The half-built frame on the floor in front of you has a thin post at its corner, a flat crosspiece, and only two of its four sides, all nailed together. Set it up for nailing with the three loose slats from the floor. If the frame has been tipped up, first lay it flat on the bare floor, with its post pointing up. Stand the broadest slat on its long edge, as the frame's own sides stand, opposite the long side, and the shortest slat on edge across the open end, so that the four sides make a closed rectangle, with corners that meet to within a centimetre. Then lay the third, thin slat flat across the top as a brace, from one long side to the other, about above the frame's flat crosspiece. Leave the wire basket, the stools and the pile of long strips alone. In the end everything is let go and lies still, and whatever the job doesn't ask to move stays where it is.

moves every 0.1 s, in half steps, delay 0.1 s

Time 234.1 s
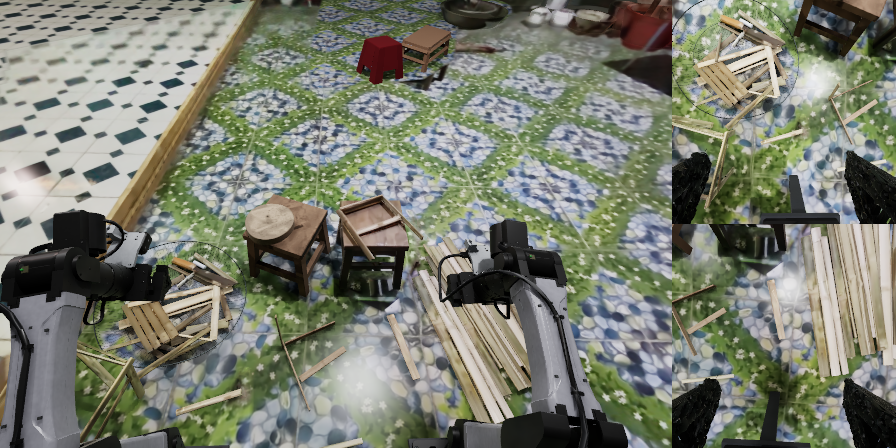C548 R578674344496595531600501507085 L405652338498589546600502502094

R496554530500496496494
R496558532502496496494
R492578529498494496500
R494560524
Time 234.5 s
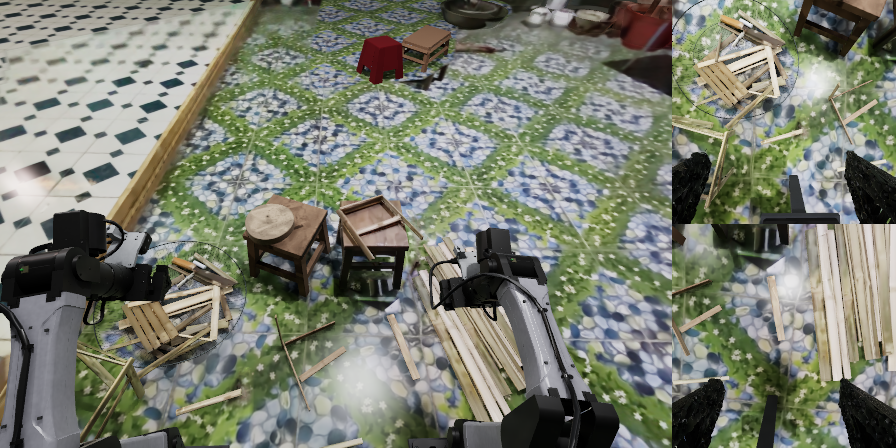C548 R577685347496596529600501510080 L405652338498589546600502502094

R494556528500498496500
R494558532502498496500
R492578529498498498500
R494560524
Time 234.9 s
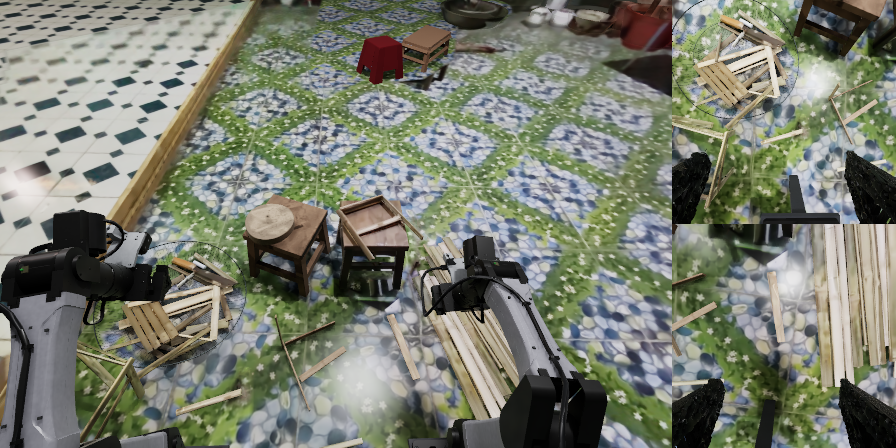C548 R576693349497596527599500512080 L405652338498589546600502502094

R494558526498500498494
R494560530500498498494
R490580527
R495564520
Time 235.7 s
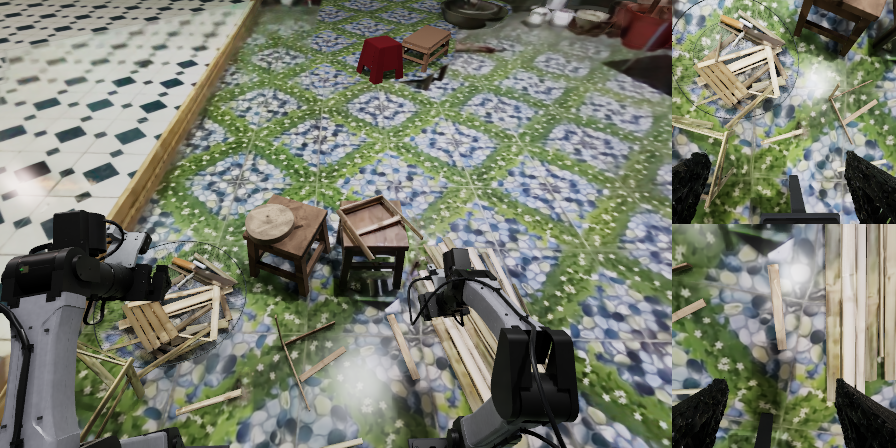C548 R573717355497598522599500516075 L405652338498589546600502502094

R495562520498500498495
R492564525500500498495
R490584525496500498500
R493566514
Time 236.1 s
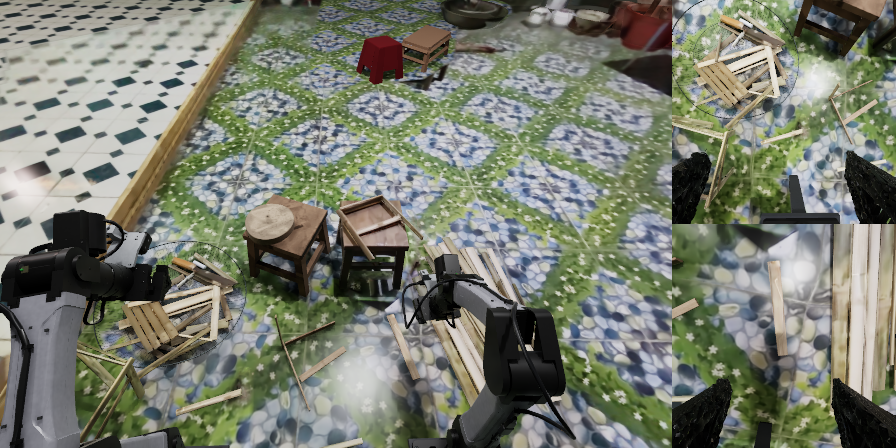C548 R572728358497598519599500517070 L405652338498589546600502502094

R493564516496500498500
R493564520
R490584521496498498500
R493564516
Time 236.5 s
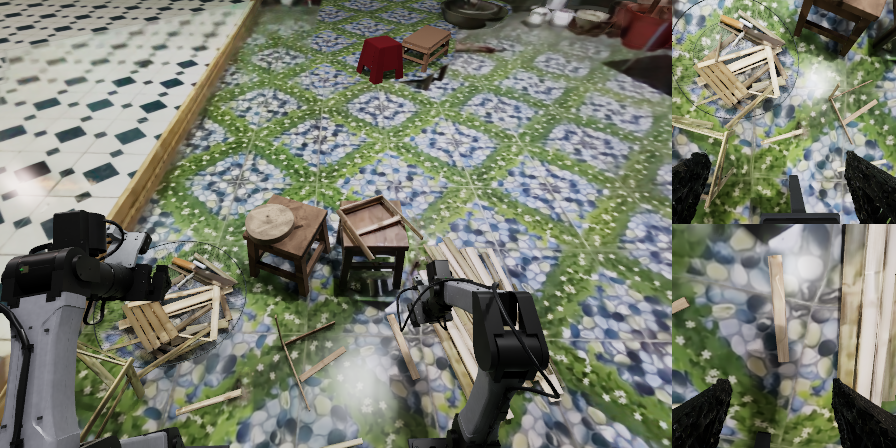C548 R570739360497599517598500519070 L405652338498589546600502502094

R493562518496500498500
R492562527498500498500
R490578531498498498500
R492558527
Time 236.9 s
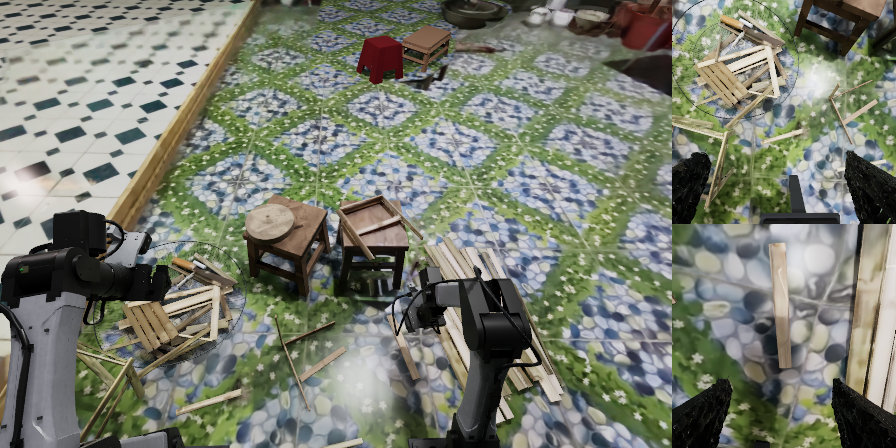C548 R569751361497599512598500520070 L405652338498589546600502502094

R494554530500500498500
R491556535500500496500
R489576539498498496500
R492560522
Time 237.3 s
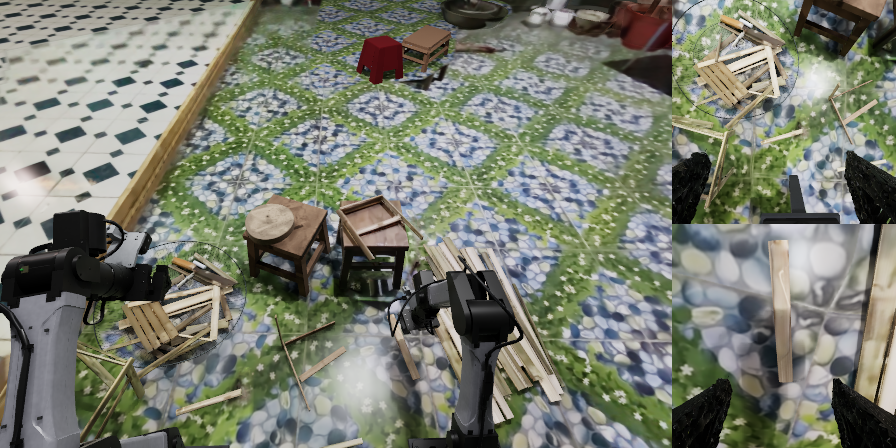C548 R568761364498599511598500521070 L405652338498589546600502502094

R493562518494498498500
R494564524494498498500
R492580531494498498500
R493564516494498498500
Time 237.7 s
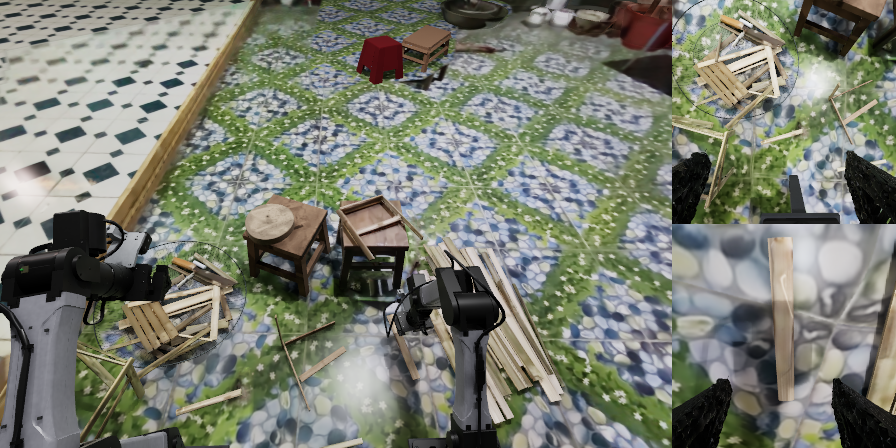C548 R567770367498600509597500522070 L405652338498589546600502502094

R494556506492496497500
R495548508492496497500
R495552514492496497500
R496550504490496495500
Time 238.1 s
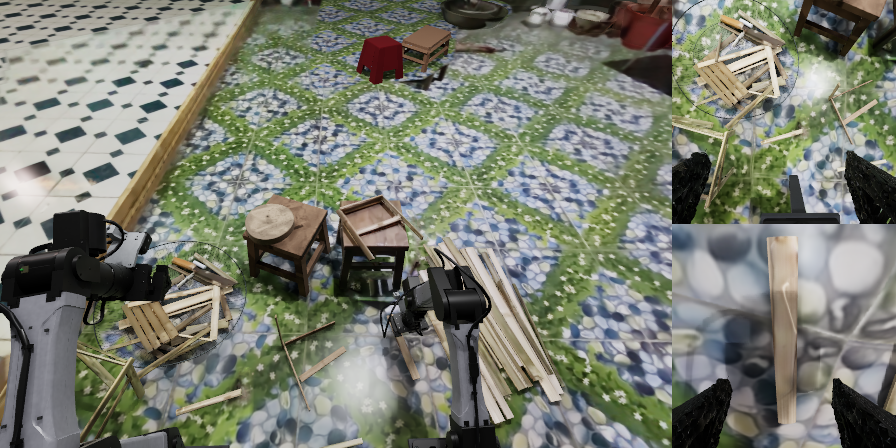C548 R566780370498600507597500523070 L405652338498589546600502502094

R496544496488494495500
R497534492490496497500
R499528490488496497500
R499528484486496497500
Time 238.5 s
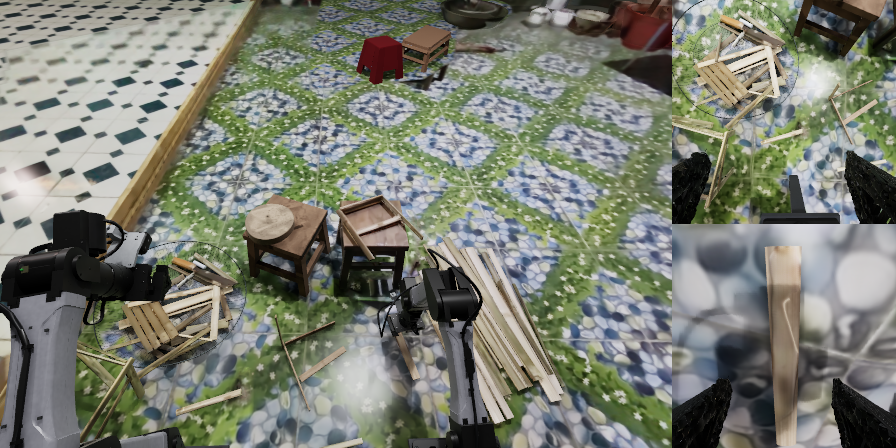C548 R565784372499600507597499524070 L405652338498589546600502502094

R499528484486494497500
R500530478484494497500
R500530472482494497500
R500526472482494497500
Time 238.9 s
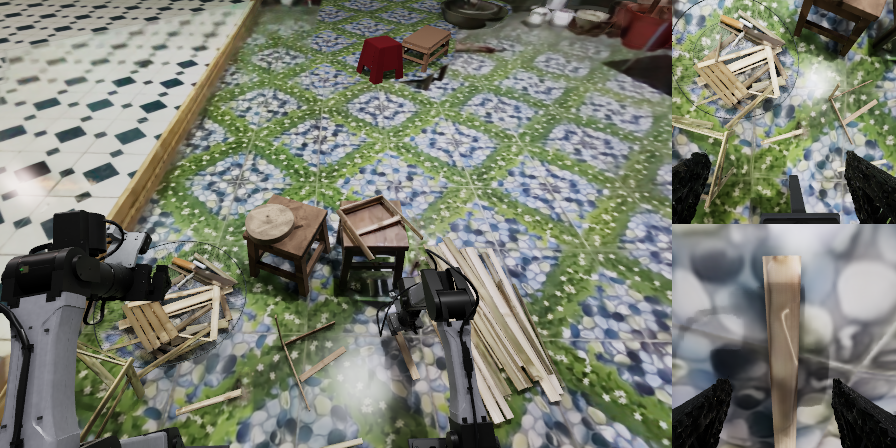C548 R565787374499600507597499524070 L405652338498589546600502502094

R500518470484494497500
R502514470484494497500
R502512470486494497500
R502512470486494497500
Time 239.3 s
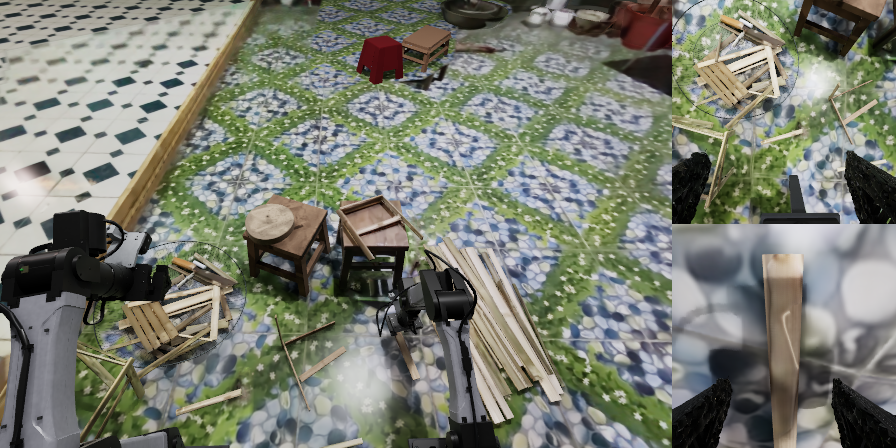C548 R565788374499600506597500525070 L405652338498589546600502502094

R502512470486496497500
R500510474486496497500
R499508480490498497500
R501502488494498498500
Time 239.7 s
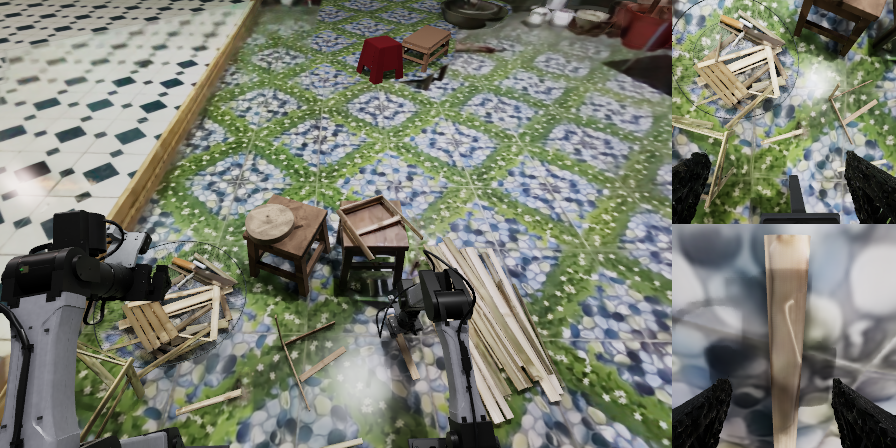C548 R565790371500600501596500527070 L405652338498589546600502502094

R502500494
hold
hold
hold
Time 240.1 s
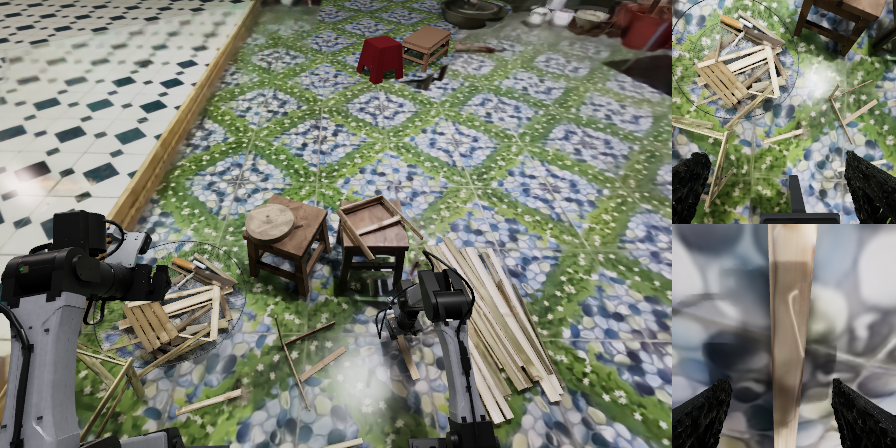C548 R565790370501600499596499527070 L405652338498589546600502502094

hold
R502514504
R506528506
R506528504
R506528504
R503522508
R503520516
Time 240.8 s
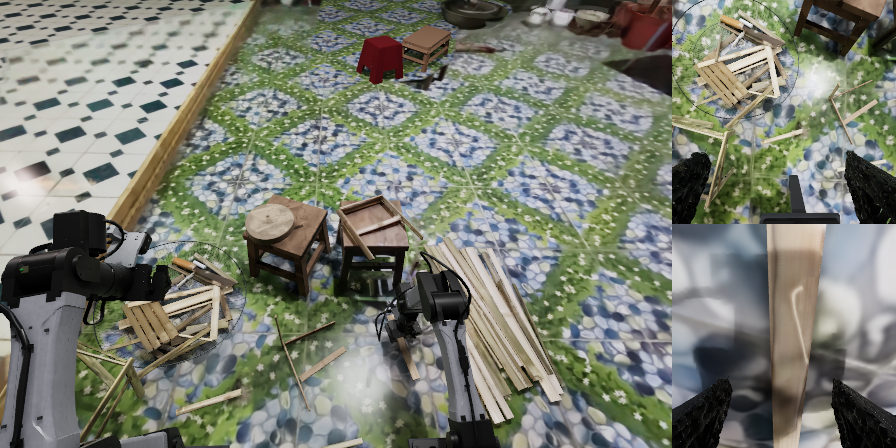C548 R565795369501600497596500528070 L405652338498589546600502502094

R503520514
R505520514
R505516516
R505514518506502498500
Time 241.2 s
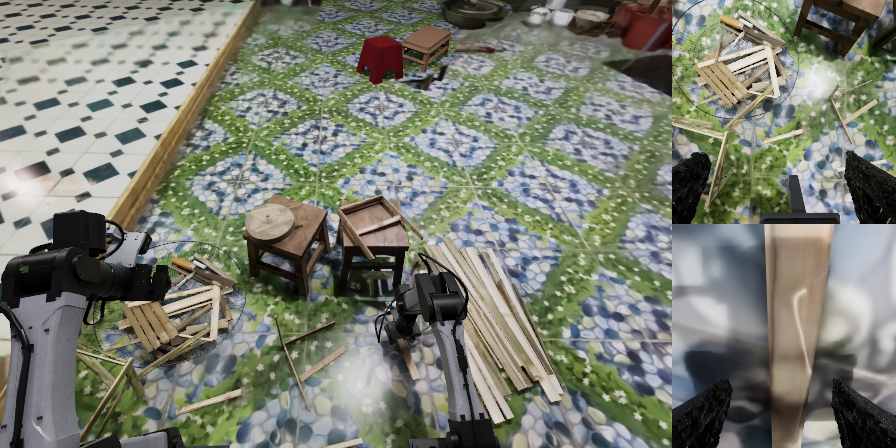C548 R565798368501600496596500528070 L405652338498589546600502502094

R505516518506502498500
R505512518506502500500
R503508512
R503504510
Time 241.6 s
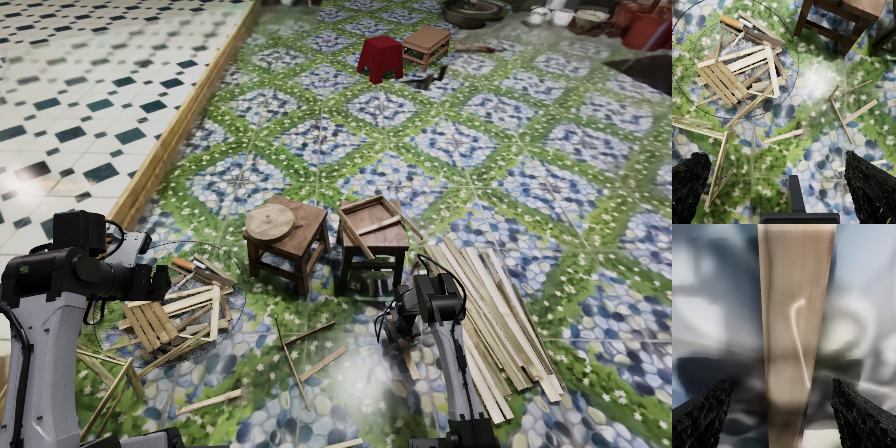C548 R565799369502600496596499528070 L405652338498589546600502502094

R503502512
R503502512
R503502512506502500500
R503502510
R501502510
R501502508
R502502506
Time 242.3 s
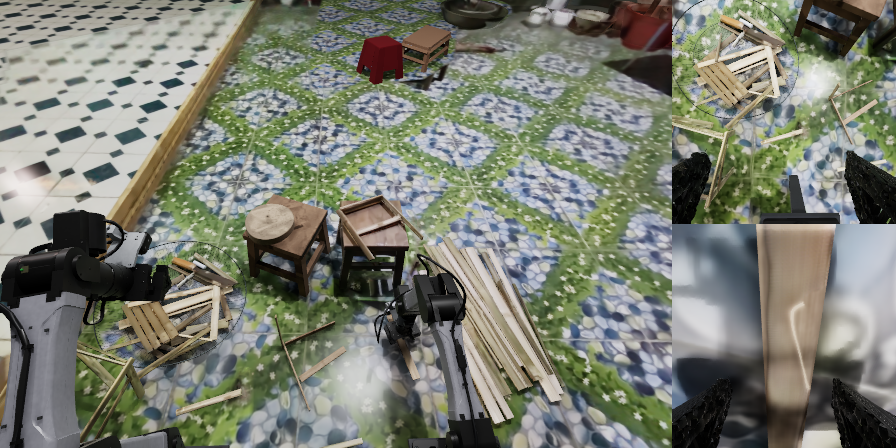C548 R565799370502600497596499528070 L405652338498589546600502502094

R502502504
R502502504
R502502504
R502502504502502500460
R502502504502502500460
R502502500502500500460
R500502496498500500469
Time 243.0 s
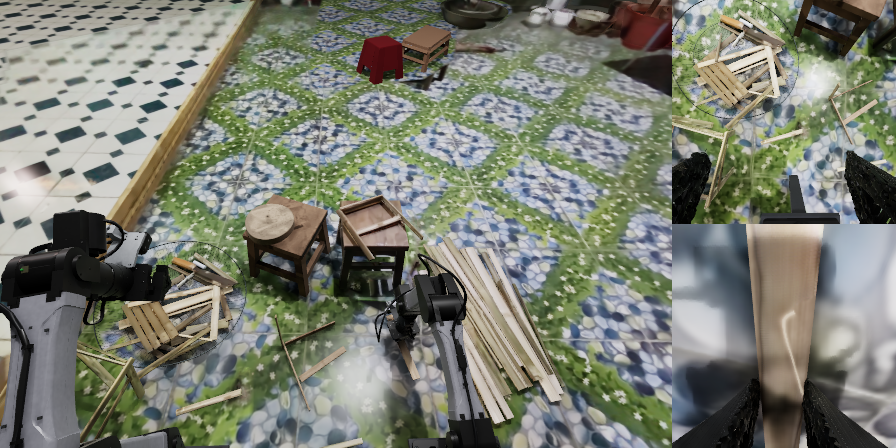C548 R566799371501600499596499528030 L405652338498589546600502502094

R500502494498500500473
R500502494498500500473
R500502494498500500473
R500502494
R500502494
R500502494
R500502494
R500494494 L506506498502498496494
R500488494 L512510497505496490494
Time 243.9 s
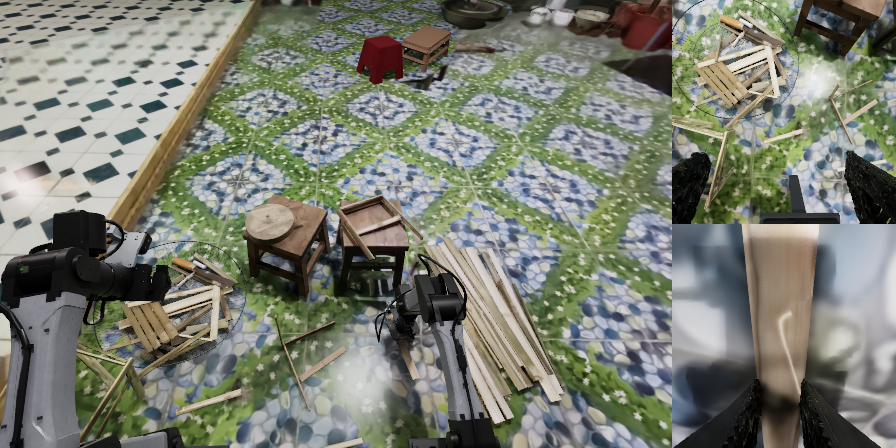C548 R566799371501600499596499527028 L405652338498589546600502502092

R498480494 L535528491507492480492
R499472492496502500490 L555536488516486473495
R499472492 L551522492518488477500
R494456494494506504490 L558520498520490477500
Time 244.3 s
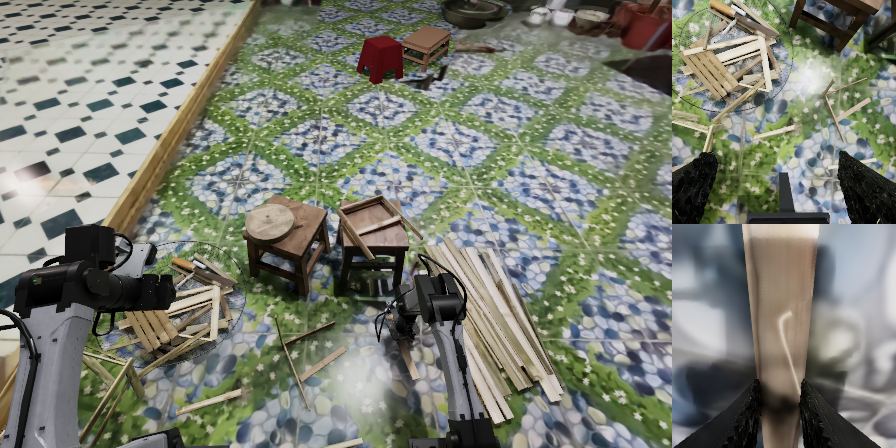C548 R566799371501600500596499527027 L410660334503589545600494506084

R489442491491510507490 L560522504520488477500
R485428491489514511490 L570542497518488475500
R473412490485520515490 L575542495518488475493
R458402495485524519490 L570538499518486477493
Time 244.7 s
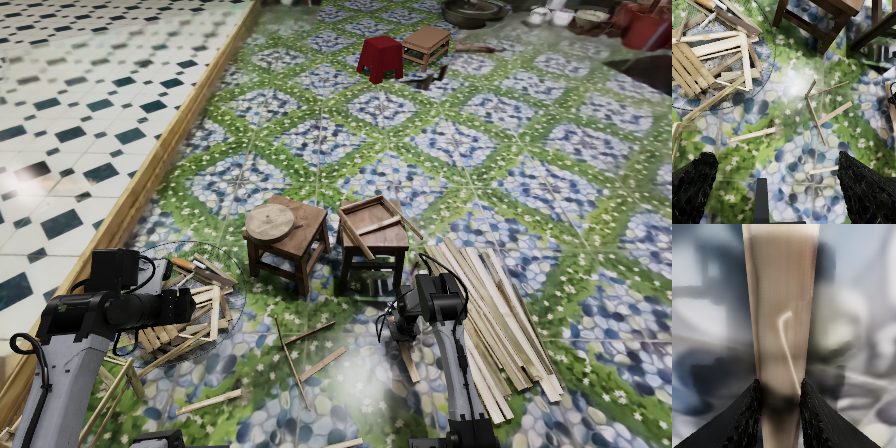C548 R566798369500600497597500524027 L418667332508587549599486508083

R448398492482526523490 L568536503518484479500
R455414489485520519490 L541520509515484485500
R445418478481522519490 L537520509515482487500
R434418471478524520490 L541524509517482487500
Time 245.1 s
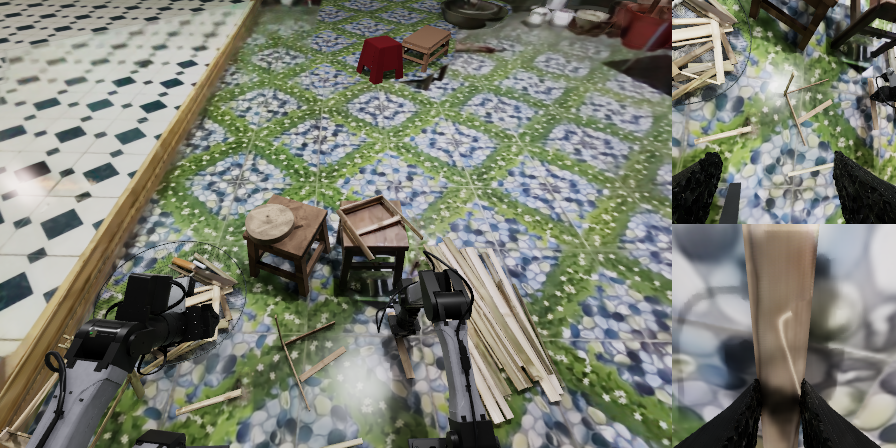C548 R562790369493599493599508512028 L430675329515584552597476511078

R420410466478526524490 L558540500515484487500
R430416475482518521490 L538524503515484489500
R424416472482520521490 L535520509515480487495
R420416468480522521490 L541522511517480487495
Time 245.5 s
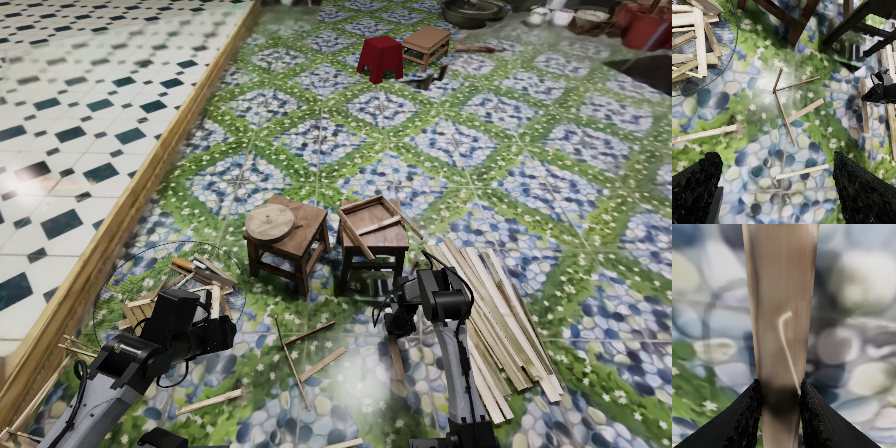C548 R556785366486598488599515503028 L438683327518583553596473511077

R409412459478526524490 L556538502517484485500
R424418468480520521490 L538524507515484487500
R422418470480522521490 L535518511517480485500
R418418468480524523490 L545518513519480485500
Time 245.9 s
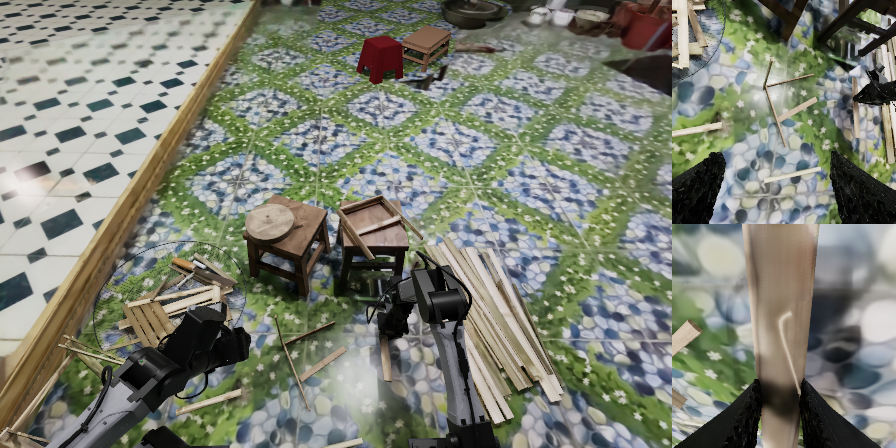C548 R547780363478596484597521493028 L446691324519581555594469513074

R409414459478526524490 L560534504517482483500
R422422466480520521490 L539522509513482487500
R422424470480522521490 L537522513513478485494
R422424470480524523490 L545526513515480485494
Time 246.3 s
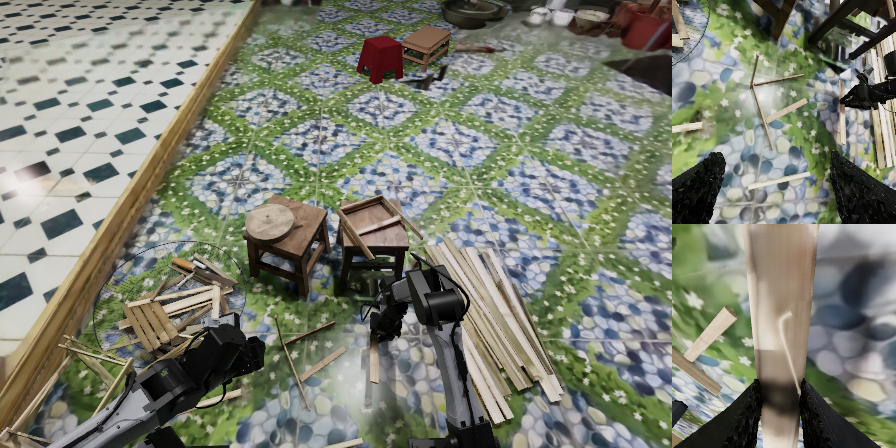C548 R537775359469593481594528481028 L454697323522578559592463515071

R414420464476528524490 L560544502513482485500
R426426472482520521490 L541528509513484487500
R427428479484520523490 L543524513515482483500
R431430481484524523490 L549524514517480481500
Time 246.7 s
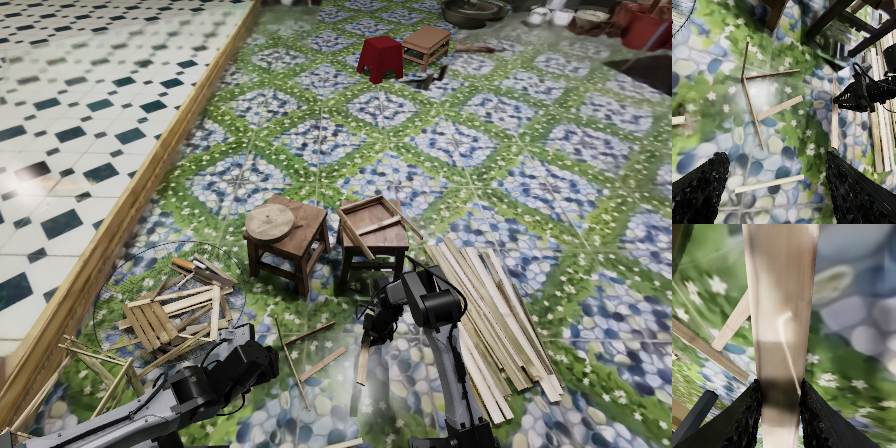C548 R530772355462590477590531470028 L462705321522577560591461516069

R427428483484526527490 L564538505515482481500
R436432491488520523490 L546524507513484483500
R440434498490520523490 L543522511515482481500
R444436500490520525490 L553520512518482477500
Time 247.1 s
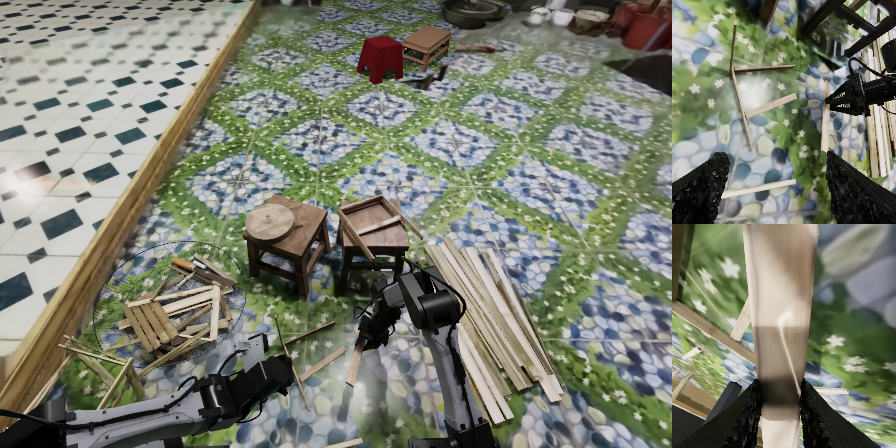C548 R523770351454585475584533458028 L470713320524574563588456518069

R444436496488522525490 L564540505516484479500
R450438498490516523490 L544528505513486483500
R456438501494512522490 L547520509516484479500
R460440505497510520490 L555522510516482475500
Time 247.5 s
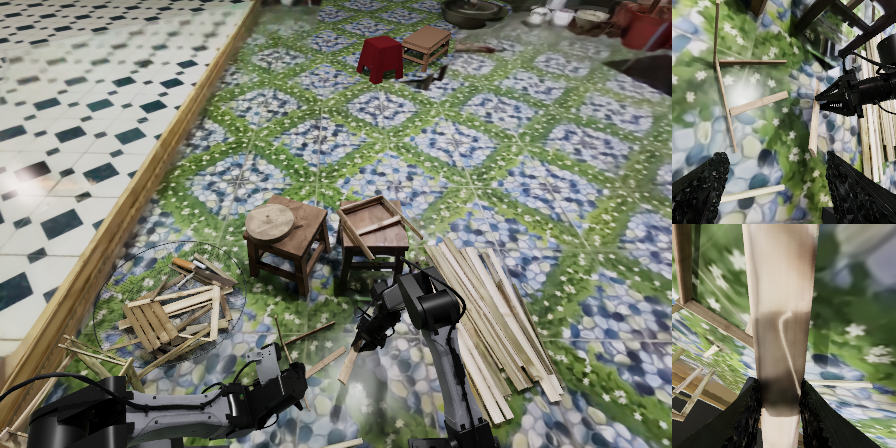C548 R520769350447581475578535448028 L478721318526571565585451519069

R464440503497510518490 L564540505516484477500
R466442505497506516490 L550520508514484479500
R468442506499504516490 L559510514516484473500
R469444506499502514490 L571508519518482469500
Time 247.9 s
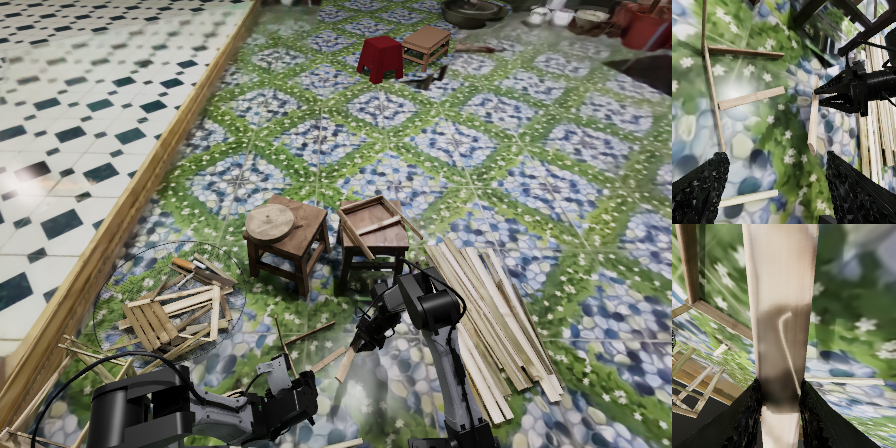C548 R519768350444579476575536445028 L484730317526569568582448521069

R469444506501502514490 L581528514518482469500
R471446506501500512490 L579534516520480467500
R476450504501500512490 L575528522521480463500
R484466503499500508490 L564514527521480463500
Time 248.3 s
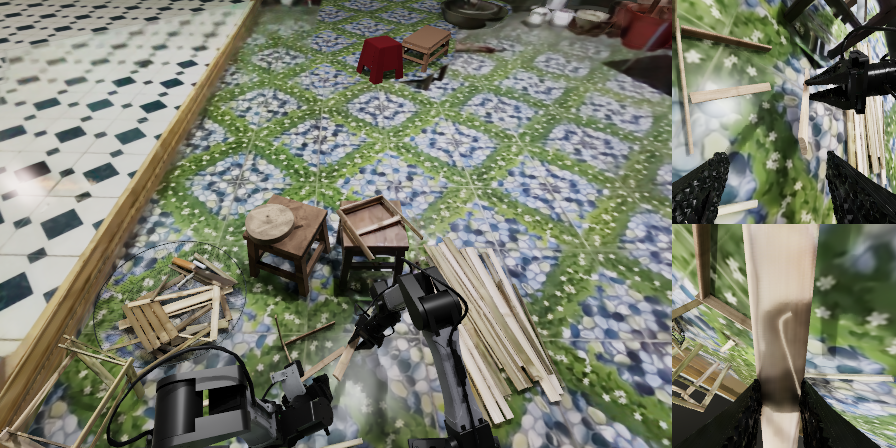C548 R516763351441577478573540445028 L495740317529563572577440522069

R494484496 L552504534518482467500
R501498490 L542498535516486473500
R503504488 L532500534514488479500
R505504490 L520502534511490487500
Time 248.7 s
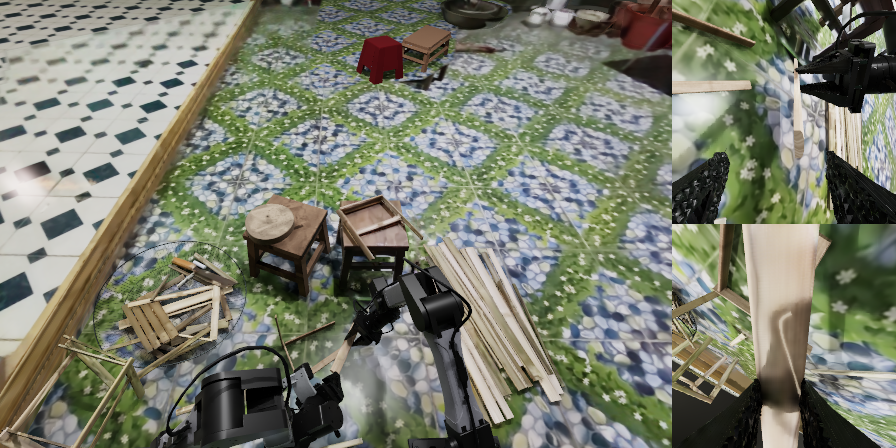C548 R515761352439576478572542445028 L502743320533556576568430522069

R503504492 L512502533509490491500
R502504494 L507500535508490495500
R502504496 L504502532506492496500
R502504498 L502504526506494500500
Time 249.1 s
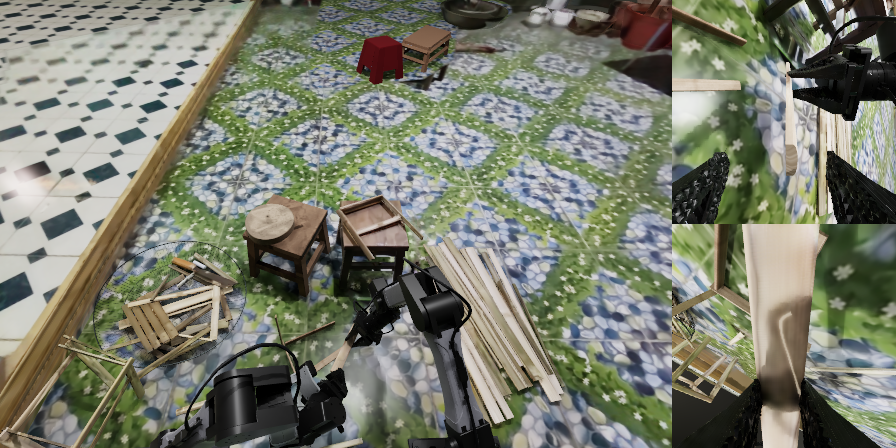C548 R515761351439576477572541444028 L504744323533554578564427523069

R502504498 L502508524506496502500
R502504498 L504510522
R502504498 L503508520
L499504514
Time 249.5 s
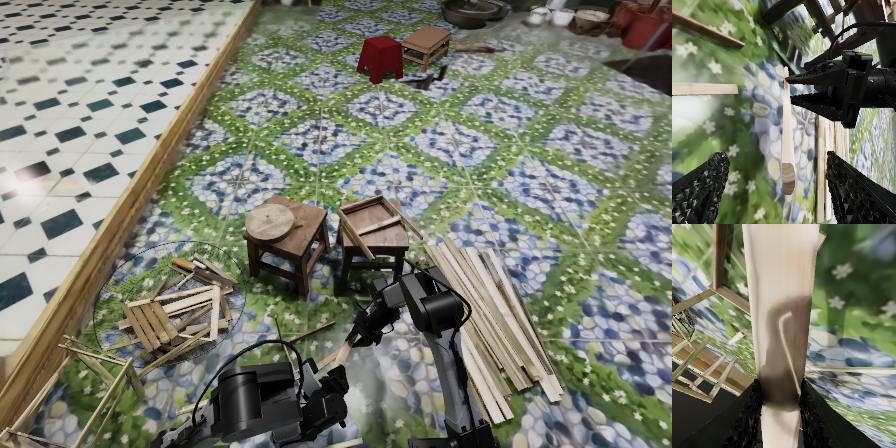C548 R515761351439576477572541444028 L505745325532553579564427523069

L499502510
L499504508
L499504508
L499504508
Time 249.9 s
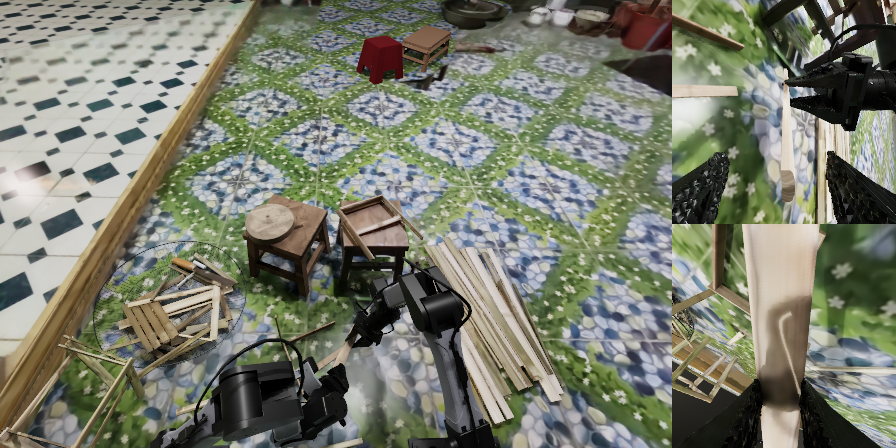C548 R515761351439576477572541444028 L505745326532552579564426523069

L499502508
L500500506
L500498504
hold
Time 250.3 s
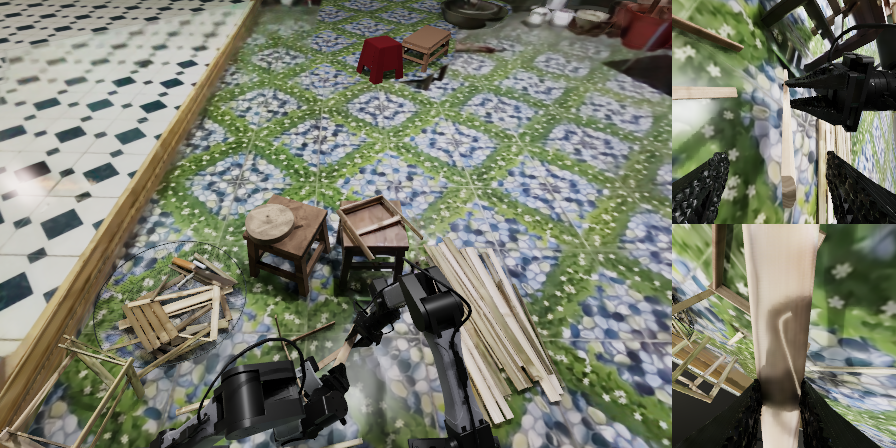C548 R515761351439576477572541444028 L505745326532552579564427522069

L498500502
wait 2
L496500502
hold
L504498502500500496460
L510496505498500494460
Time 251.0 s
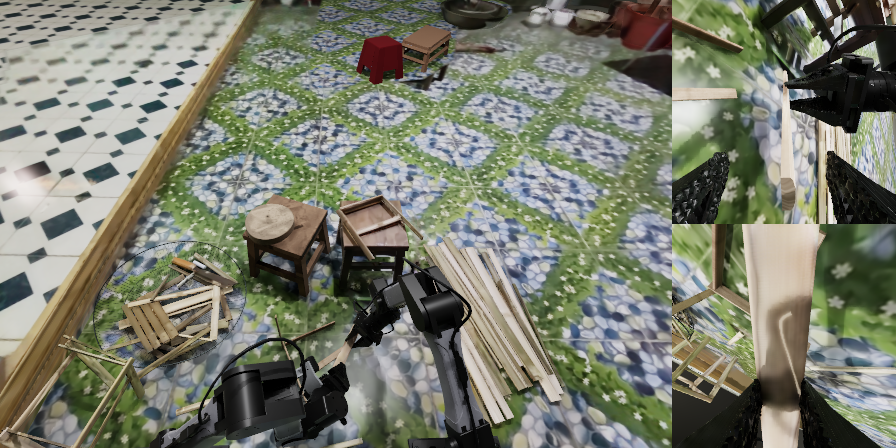C548 R515761351439576477572541444028 L505745327532552580564426522050

L514494505499500492475
L512494503499500492470
L510498499496502494472
L506500496496502496491
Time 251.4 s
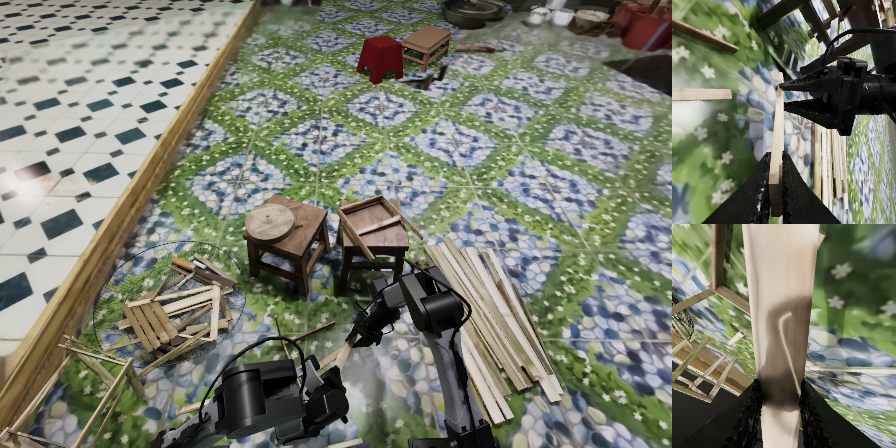C548 R515761351439576477572541444028 L506744328532550580562425522008

L504502496496502498494
L504502496496502498494
L504502496496502498494
L504502496
L504502496
R500500502500500500540 L504502496
R500502500500500500540 L504502496
R500500500500500500533 L504500498
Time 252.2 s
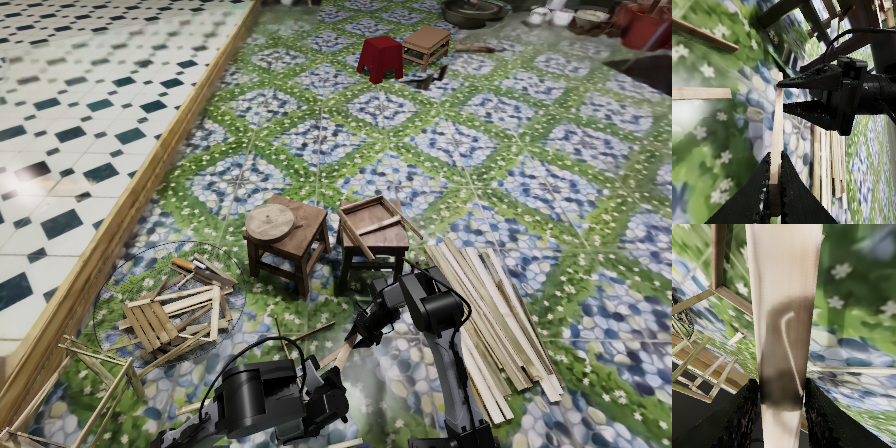C548 R515761351439576477572541444049 L506744327533551579562425522007

hold
hold
hold
hold
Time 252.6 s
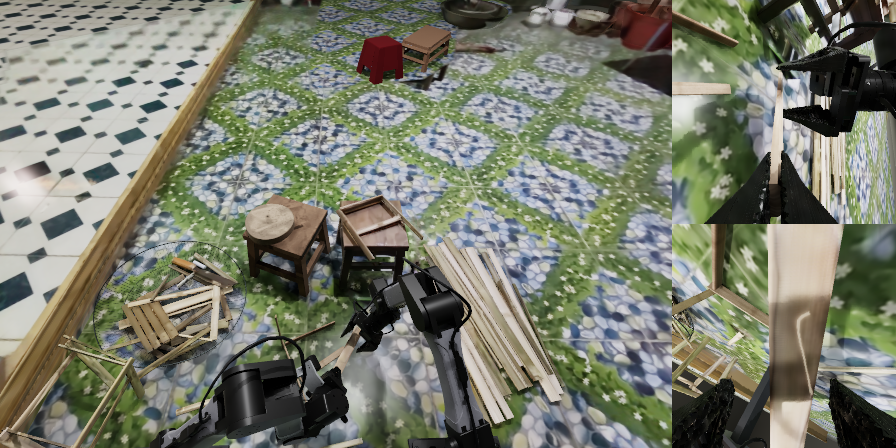C548 R515761351439576477572541444067 L507745327534552578562425523007

hold
L500496502
L500496502507506513494
L500496502512516525494
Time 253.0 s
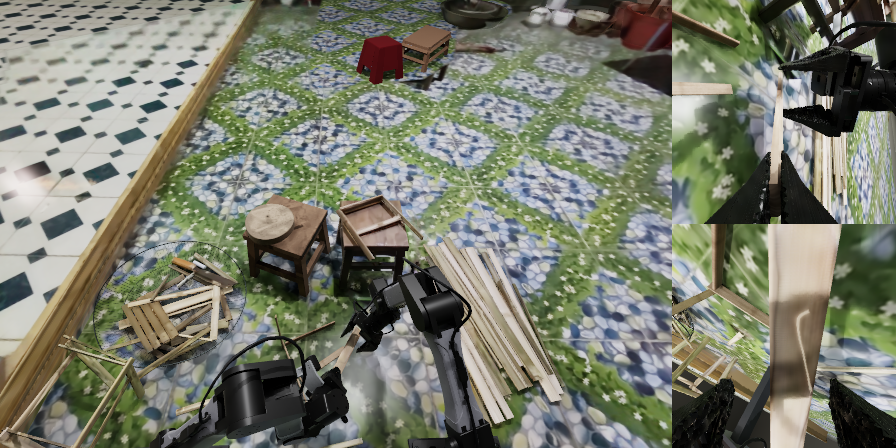C548 R515761351439576477572541444067 L507745327534552578562425523007

L500496502524532550494
L500496502533544571494
L500496500541558593494
L500496500546566606494
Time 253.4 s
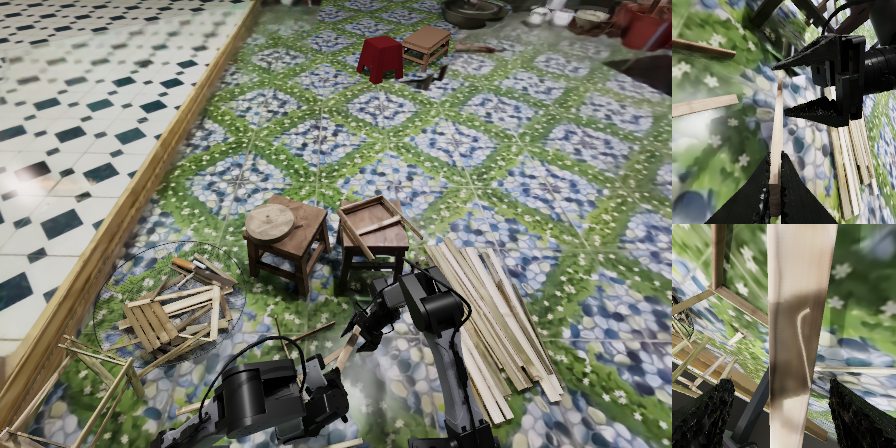C548 R515761351439576477572541444067 L507745327534552578579439506007

L500496502552572616494
L500494500553576620494
L500494500550570614494
L500496502547566604494
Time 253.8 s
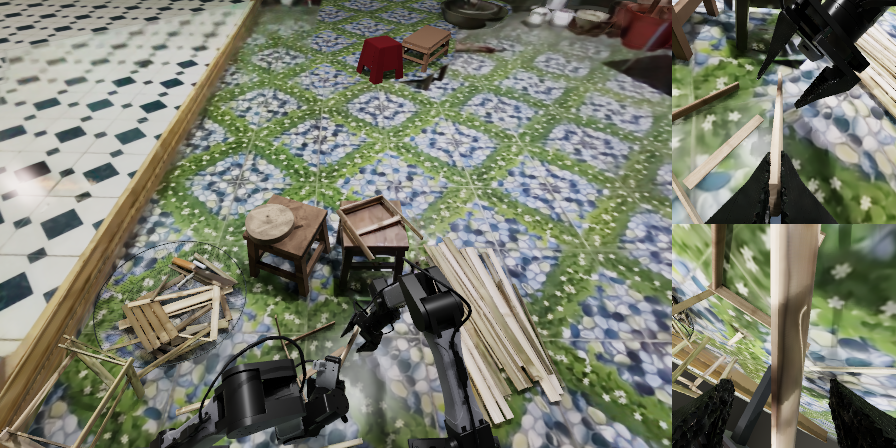C548 R515761351439576477572541444067 L507745327533552578594489468007

L500494502538554585494
L502494502533544571494
L502494500523530546494
L502494500514518527494
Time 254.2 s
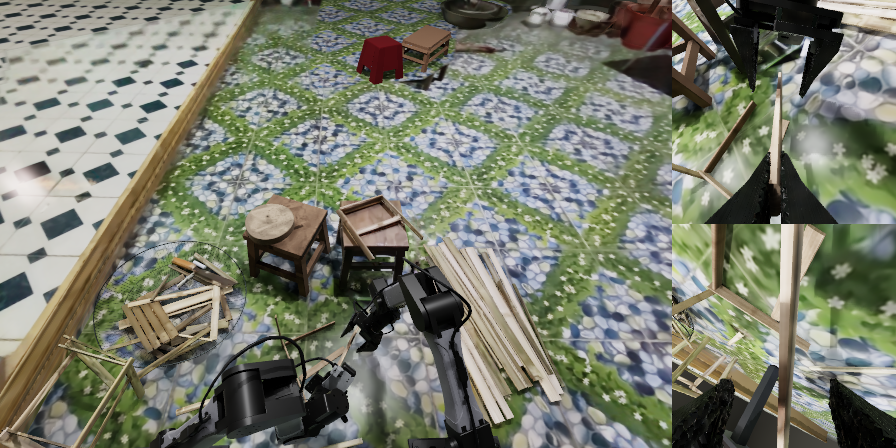C548 R515761351439576477572541444067 L507746327533553579576535445007

L502494500509510515494
L502494500505506508494
L502494500506504504494
L502494500
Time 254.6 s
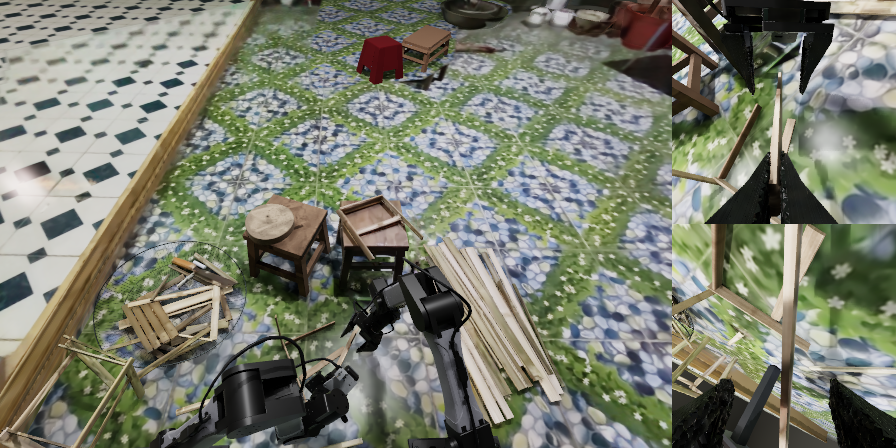C548 R515761351439576477572541444067 L507746327532553579572540443007

L502494502
L502494502
L502494500
L502494500
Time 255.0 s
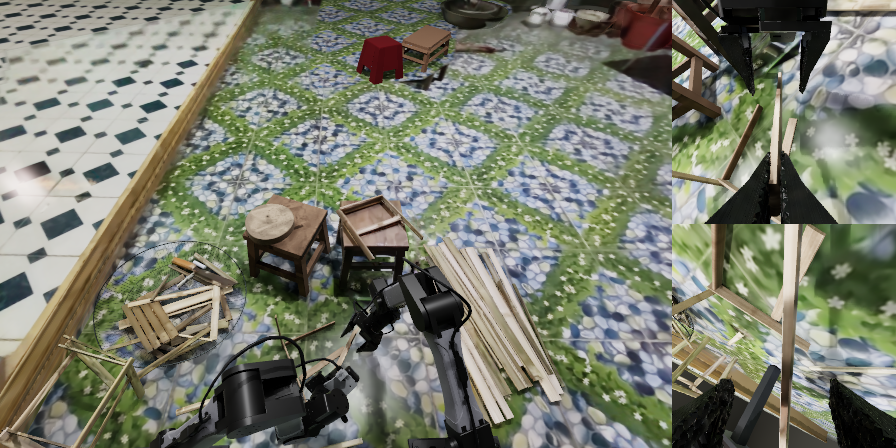C548 R515761351439576477572541444067 L507746327532553579570542443007

L502494502
L500496500
hold
hold
